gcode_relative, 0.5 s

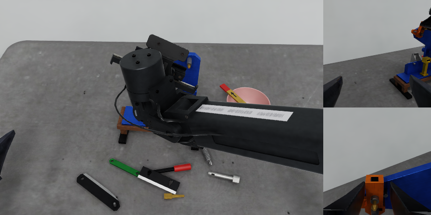R 442 0 251, 98 -5 -17, -11 -91 -40, 29. L 285 301 208, 86 -51 1, -51 -86 1, 81. Camera -39 -9 618, 67 0 -74, 0 -100 0

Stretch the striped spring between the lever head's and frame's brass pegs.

T1 G91 G1 X-51.4 Y-9.1 Z-11.2 A-2.2 B4.2 C2.7 S29.0
T2 G91 G1 X0.0 Y0.0 Z0.0 A0.0 B0.0 C0.0 S79.6
